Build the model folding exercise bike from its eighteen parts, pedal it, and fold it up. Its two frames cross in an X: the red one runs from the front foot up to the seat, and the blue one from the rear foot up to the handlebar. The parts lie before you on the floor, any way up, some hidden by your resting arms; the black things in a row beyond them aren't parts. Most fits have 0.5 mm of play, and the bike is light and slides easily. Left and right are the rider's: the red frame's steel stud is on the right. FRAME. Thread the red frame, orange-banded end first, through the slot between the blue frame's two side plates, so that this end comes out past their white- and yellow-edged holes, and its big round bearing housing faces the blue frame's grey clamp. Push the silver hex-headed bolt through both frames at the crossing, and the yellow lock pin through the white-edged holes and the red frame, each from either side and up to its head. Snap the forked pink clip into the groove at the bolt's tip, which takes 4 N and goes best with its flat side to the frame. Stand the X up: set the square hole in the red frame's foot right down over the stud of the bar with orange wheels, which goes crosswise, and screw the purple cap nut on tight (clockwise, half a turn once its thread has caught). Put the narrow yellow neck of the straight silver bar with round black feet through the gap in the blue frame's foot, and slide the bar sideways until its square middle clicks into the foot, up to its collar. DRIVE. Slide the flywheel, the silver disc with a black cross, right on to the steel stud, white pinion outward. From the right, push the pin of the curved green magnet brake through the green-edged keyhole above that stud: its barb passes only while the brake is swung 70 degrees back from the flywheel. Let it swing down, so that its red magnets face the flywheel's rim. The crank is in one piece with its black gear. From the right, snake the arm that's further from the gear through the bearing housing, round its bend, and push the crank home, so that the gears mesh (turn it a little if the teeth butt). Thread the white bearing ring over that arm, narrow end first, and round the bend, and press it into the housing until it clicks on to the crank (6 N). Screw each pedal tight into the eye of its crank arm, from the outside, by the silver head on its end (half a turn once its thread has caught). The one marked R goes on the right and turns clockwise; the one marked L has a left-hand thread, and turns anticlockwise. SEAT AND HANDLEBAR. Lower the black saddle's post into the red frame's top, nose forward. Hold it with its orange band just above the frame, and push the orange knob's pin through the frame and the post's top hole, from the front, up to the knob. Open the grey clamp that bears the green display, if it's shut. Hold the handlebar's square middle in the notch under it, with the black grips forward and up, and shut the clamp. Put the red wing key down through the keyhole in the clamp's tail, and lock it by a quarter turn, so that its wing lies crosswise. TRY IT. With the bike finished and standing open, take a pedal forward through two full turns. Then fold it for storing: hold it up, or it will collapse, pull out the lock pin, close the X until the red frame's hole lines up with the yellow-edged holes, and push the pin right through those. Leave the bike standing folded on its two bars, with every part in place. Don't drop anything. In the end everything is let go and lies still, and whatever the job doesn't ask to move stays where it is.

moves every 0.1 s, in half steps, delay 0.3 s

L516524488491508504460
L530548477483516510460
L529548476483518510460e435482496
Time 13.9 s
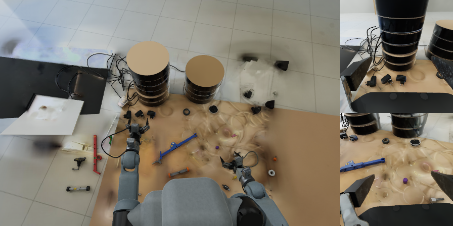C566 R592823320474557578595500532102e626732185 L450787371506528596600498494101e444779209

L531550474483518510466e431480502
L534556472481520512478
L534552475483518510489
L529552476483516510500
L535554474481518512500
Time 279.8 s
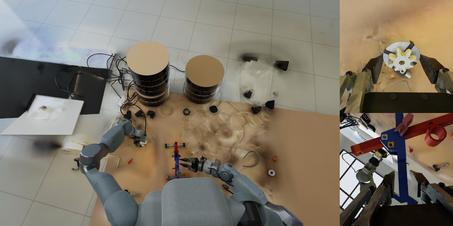C566 R514822306411538526503561421030e631754221 L451866346530595490475498403063e405733289

L526502465491490482490
L524504462490490483490
L539498458488486474490
L522504463491490482490
L521506462490490483490
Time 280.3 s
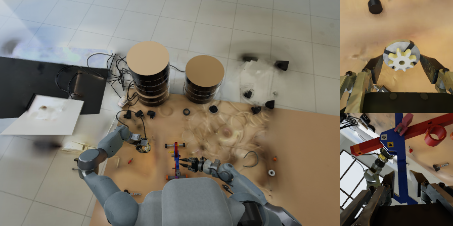C566 R514822306411539526503561421030e630755220 L460866336549586486482494402063e403737284

L540496460488486474490
Re493504490 L524504465491490482490
Re492506489 L524506462491490482490
L540498460488486474490
L530504463490490483490
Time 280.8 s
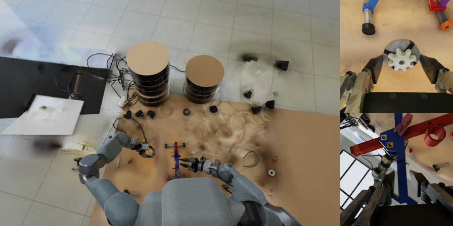C566 R514822306411539526504561421030e629755219 L469865326567573484491487401063e402743279

L528506461490490483490
L540498460488486471490
L527506462491492482490
L524510459490490483490
L540498463488484474490
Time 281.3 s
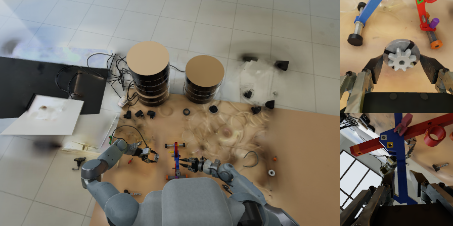C566 R514822306412539526503561421030e628756218 L478864317582556486497479402063e404749274

L528508461490490483490
L527508460490492483490
L534498469490488477490e531546462
Re493504490 L528506461491490482490e530542460
Re493504490 L527504480494492489490
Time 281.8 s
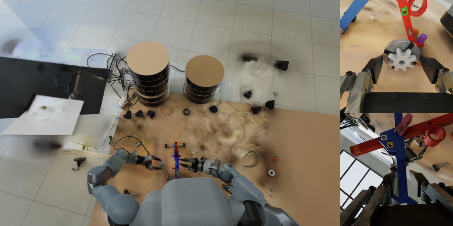C566 R514822306412539526503561421030e628756218 L487865307592539489502470405063e409758268

L526502495498494494490
L530500497499496496490
L525500494
L519498496498500497490
L516498495e513512490
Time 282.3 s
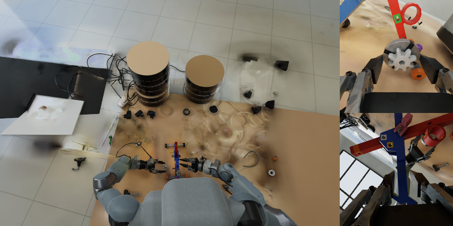C566 R514822306411539526503561421030e627756217 L494865301596527494504465407063e414765262

L515502496499498498490e510512487
L514500499
L516500498499498496490
L513498498
L506502498
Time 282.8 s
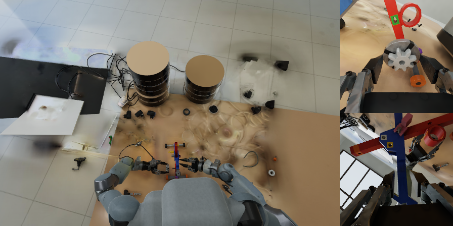C566 R514822306411539526503561421030e627756217 L499865300597525494504463407063e416767260

hold
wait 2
R490504503
R480508507
R478508507500502500500
R482506506
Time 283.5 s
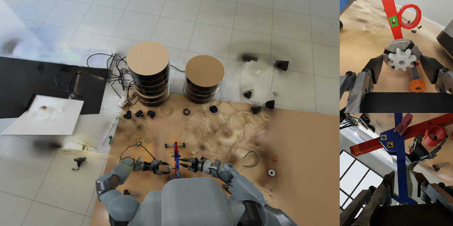C566 R514823306412539526503561421030e627757217 L501865299597523495504463407063e417768260

R484506505
R489504506
R488504504
R485506504
R487504502
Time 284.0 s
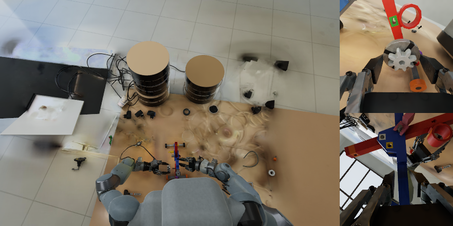C566 R510824307412539527503561421030e624760218 L501865299597523495504463407063e417768260

R494504502
Re491506494
Re492504493
R498498501502500499470
R500500500502500499470
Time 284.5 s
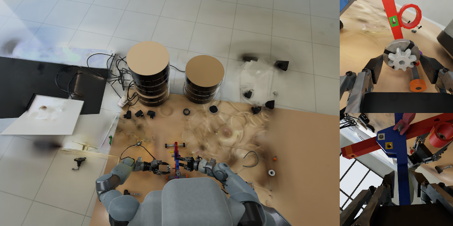C566 R507825308412539527503561421030e622762218 L501865299597523495504463407063e417768260

R498498501500500500481
R498498501500500500483
R498498501500500500483
R498498501500500500483
hold
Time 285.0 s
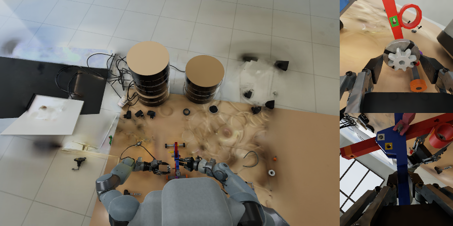C566 R507826308412539526504561421018e621762217 L501865299597523495504463407063e417768260

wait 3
L503498500
L504498502
L506498501
L504500499
L506500498
L507498500500502500490
L507498500
L507498500
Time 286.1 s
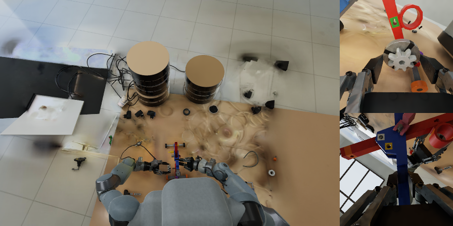C566 R507826308412540526504561421018e621762218 L502865300597524495504463407063e417768260

L507498500e507506492
L507498500500502500490e507508492
L507496502
L507498502
L504500499
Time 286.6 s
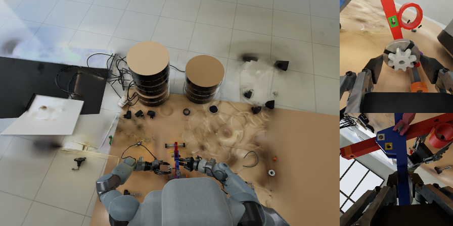C566 R507826308412540526504561421018e621762218 L503865299597524494503464407063e418768260

L506500501
L506500501
L507498500
L506498498
L504500499
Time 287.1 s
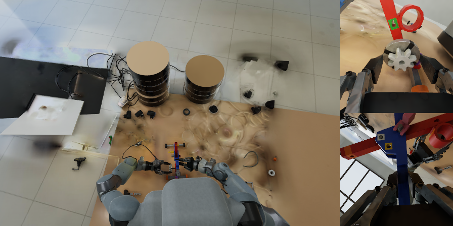C566 R507826308412540527504561421018e621762218 L504865300597524494503464407063e419769259

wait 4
L507500500
L513500500
L517500500
L517500500
L516500501
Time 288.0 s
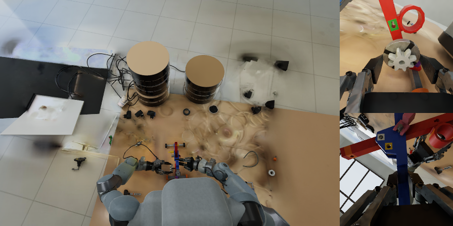C566 R507826308412540526504561421018e621762218 L506865300597524494503464407063e419769259

L516500501
L511500502
L506500501
Le506506491
Le506506491
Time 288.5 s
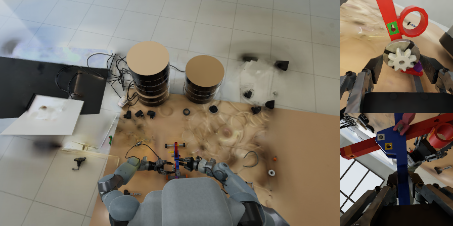C566 R507826308412540526504561421018e621762218 L510865300597523494503464407063e420770259

L504500502
hold
hold
hold
hold
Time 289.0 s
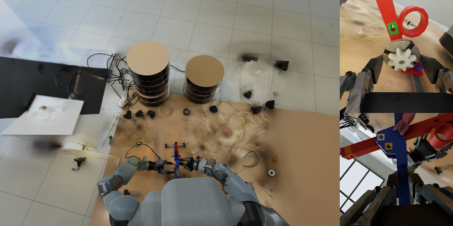C566 R507826308412540527504561421018e621762218 L510865300597524494503464407063e420770258

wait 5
L500500500
L498498501
L500498500500500500514
L500500500500500500513
L498500501500500500511
hold
hold
hold
hold
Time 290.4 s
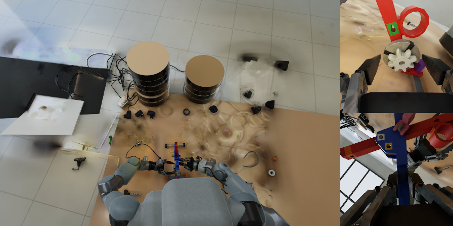C566 R507826308412540527504561421018e621762218 L510865300597524494503464407075e420770258

L470492503
L441486504
L422484509
L450490507
L454496519500488510460
L443496528498480517460
L442494519496484515469
